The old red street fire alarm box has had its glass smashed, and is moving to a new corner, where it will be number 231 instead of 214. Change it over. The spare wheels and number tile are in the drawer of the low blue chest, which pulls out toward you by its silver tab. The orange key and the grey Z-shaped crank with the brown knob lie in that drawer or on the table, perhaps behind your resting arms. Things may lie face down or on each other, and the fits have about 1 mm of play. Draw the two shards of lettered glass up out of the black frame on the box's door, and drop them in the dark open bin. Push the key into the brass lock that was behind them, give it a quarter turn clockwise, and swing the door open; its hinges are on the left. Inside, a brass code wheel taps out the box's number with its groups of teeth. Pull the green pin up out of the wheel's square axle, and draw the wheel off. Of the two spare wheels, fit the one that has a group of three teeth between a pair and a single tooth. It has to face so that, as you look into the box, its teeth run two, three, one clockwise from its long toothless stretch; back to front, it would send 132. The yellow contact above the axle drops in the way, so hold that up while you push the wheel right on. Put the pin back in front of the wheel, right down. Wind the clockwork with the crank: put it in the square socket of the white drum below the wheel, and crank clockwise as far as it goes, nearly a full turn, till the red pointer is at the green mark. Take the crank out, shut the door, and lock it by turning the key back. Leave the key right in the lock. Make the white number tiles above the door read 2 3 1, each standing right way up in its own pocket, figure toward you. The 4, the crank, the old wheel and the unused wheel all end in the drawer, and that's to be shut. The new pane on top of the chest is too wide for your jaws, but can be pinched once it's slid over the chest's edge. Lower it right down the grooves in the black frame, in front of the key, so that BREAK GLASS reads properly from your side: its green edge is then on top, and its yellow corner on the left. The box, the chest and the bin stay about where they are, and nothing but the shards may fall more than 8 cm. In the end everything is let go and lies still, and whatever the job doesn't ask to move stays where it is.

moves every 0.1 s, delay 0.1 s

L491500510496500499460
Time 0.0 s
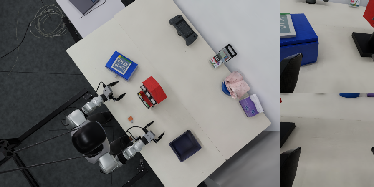C582 R529858252573519566567499426082e458850195 L472855311585516551553485417082e399848258

L482499520492500499460
L477499528488495504461
L478498529487491509480
L485500522490487513492
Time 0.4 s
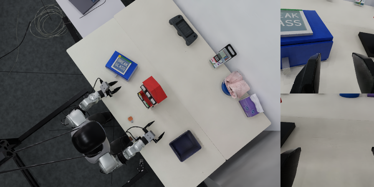C582 R529858252573519566567499426082e458850195 L466854319582524552557477421029e400848262

L489503515493485516500
L493505509498484517500
L494507507501483517500
L490515507506484514500
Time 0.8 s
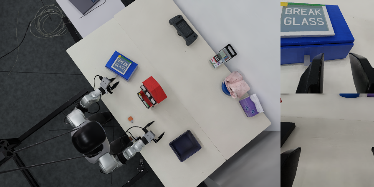C582 R529858252573519566567499426082e458850195 L464854323565540565574486434028e404850266

L487519507508486510500
L489516507509489506500
L493511506507494503500
L494509505505497501500
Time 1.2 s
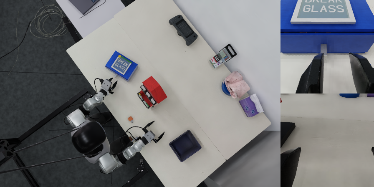C582 R529858252573519566567499426082e458850195 L460861325552540576583498444028e405850263

L494509504503499500500
L495507504503499500500
L496506503
L496506503503500501500
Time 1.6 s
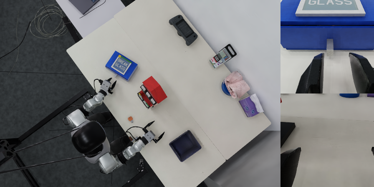C582 R529858252573519566567499426082e458850195 L458864325551538577584499446028e403849261

L496506503
L496506503502499500500
L497503503
L498501502
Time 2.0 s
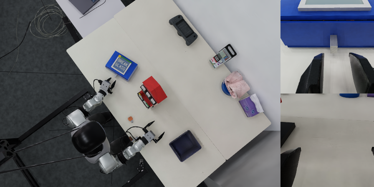C582 R529858252573519566567499426082e458850195 L457866326550536578584499446028e402849260

hold
hold
L502502506502501502500
L504504511502501502500
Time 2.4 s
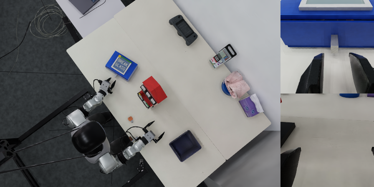C582 R529858252573519566567499426082e458850195 L457866326551536578584499446028e402849260

L503503510
L502503509
L502503509
L503502510
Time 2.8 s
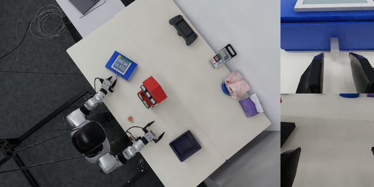C582 R529858252573519566567499426082e458850195 L459867329551536578584500445028e404850263

L501501508
L501501507
L502501508
L503501509
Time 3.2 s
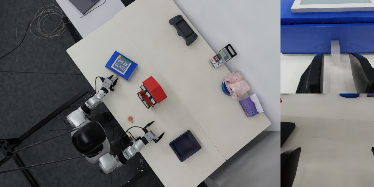C582 R529858252573519566567499426082e458850195 L460868331551536578584500445028e405850264

L502501509
L500500506
L499499504
L499498503
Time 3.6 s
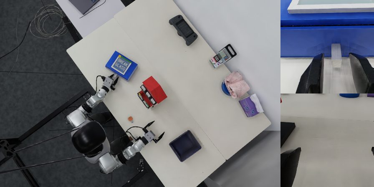C582 R529858252573519566567499426082e458850195 L461869332551537578584500445028e406850266

L500498503
L500498503
L499498503
L499498502
hold
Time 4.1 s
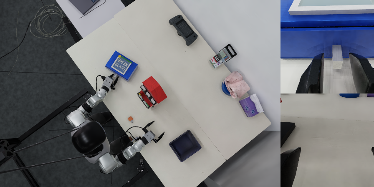C582 R529858252573519566567499426082e458850195 L461869333551536578584501445028e406850266

hold
hold
L500500500500500500472
L500500500500500500472
L500500500500500500486
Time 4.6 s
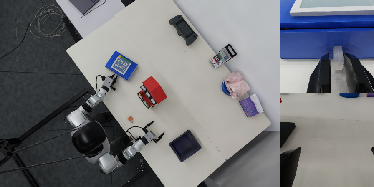C582 R529858252573519566567499426082e458850195 L461869333551536578584501446010e406850266

L500500500500500500491
L500500500500500500491
L500500500500500500491
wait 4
L498500497
L496500493
L492500486
L489500482
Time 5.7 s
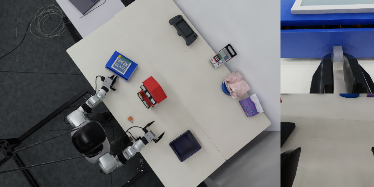C582 R529858252573519566567499426082e458850195 L459869331551536578584501445010e404850263

L486499477
L485499475
L484499474
L486499476
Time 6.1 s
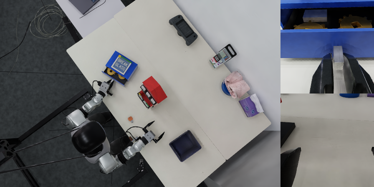C582 R529858252573519566567499426082e458850195 L454869323551536578584501445010e399848256

L490498483
L492498486
L492499487
L493499487
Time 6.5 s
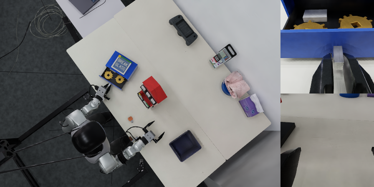C582 R529858252573519566567499426082e458850195 L450869317551536578584501445010e395845251

L495499490
L495499491
L496499491
L495499491
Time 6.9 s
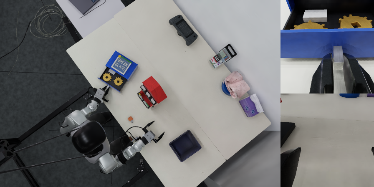C582 R529858252573519566567499426082e458850195 L448869314551536578584501445010e393843248

L497499493
L497499494
L498499495
L498499496
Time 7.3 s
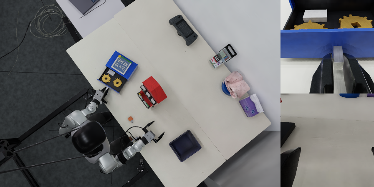C582 R529858252573519566567499426082e458850195 L447869312551536578584501445010e392842246

L499499497
L499499498
L499499498
L500499498
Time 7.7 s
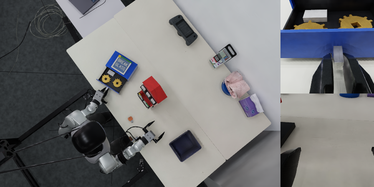C582 R529858252573519566567499426082e458850195 L447869312551536578584501445010e392842246

hold
hold
hold
R500487503501498501472 L500499500501500500519
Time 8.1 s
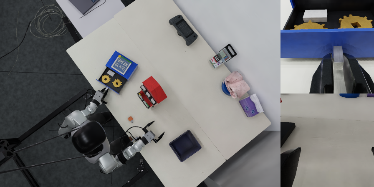C582 R529858252573519566567499426082e459850195 L447869312551536578584501445010e392841246

R500474507502497502472 L500499500501500500519
R500463509502496503484 L500501500500500500513
R498462509502496504500 L499504499
R498467507501496505500 L499504499
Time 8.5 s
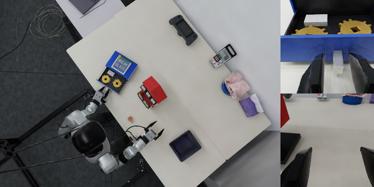C582 R529846255570518569570502429055e463850198 L447867312551534579584502445027e392841245

R497469508501496505500 L498501497
R498468508501496505500 L497497496
R497466509501496505500 L497493495
R496469511500499505500 L498490495
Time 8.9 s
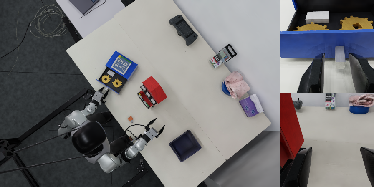C582 R528832259565517574574507433055e473849206 L446867311550535579584502446027e391840245

R494472513500501505500 L498490495
R493474515500502505500 L498490495
R484475519501508501500 L502482496503505496500
R473475525502512497500 L507474497507509493500
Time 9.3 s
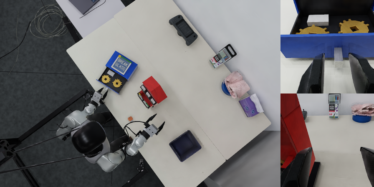C582 R527820264570516569569511428055e480845218 L445864309551534579583502445027e389839244

R462486528503510492500e485503510 L512468499509512490500
R462498523503509488500 L513468501509512490500
R467506521504505490500 L509474502508509492500
R471509519505503490500 L509476502507508493500
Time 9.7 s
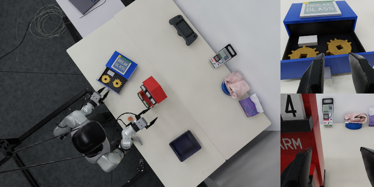C582 R514818272578506562562507422055e476846219 L450854309565521573574500433027e386837246

R479514514504503489500 L509477502506508494500
R482518511503502490500 L509479502506507494500
R485513510503501491500 L507483502505506495500
R491507506502501494500 L504488502504504496500e496499509
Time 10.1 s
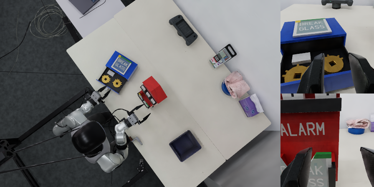C582 R508824276580495560560503420055e473849212 L453847309573512568568499427027e385837249

R494507504501501495500 L503490502503503497500
R496508502501502496500 L503489502503503497500
R496509501500502496500 L503490502503503497500
R497507501500502496500 L503489502503503497500
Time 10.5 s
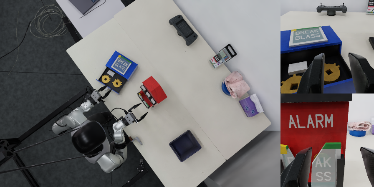C582 R505827277580492560560502420055e472849210 L454845309576508565565500424027e384837251

R498506501500501496500 L503490502503503497500
R498506501500501497500 L502490502503503498500
R498507501500501497500 L502490502503503498500
R498506501500502497500 L502491502503502498500
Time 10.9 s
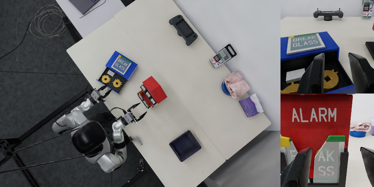C582 R504830278580489560560501420055e472850209 L455842310579504562562501421027e384838253

R499503500500501497500 L501494502502501498500
L500496501e497498505
L499497501e497498504
hold
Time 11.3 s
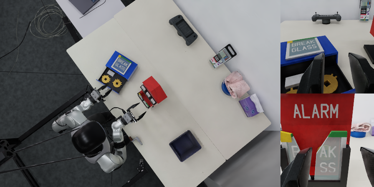C582 R503831278580488559560500420055e471850208 L456841310580502561561501420027e384838254

R502499499
hold
hold
hold
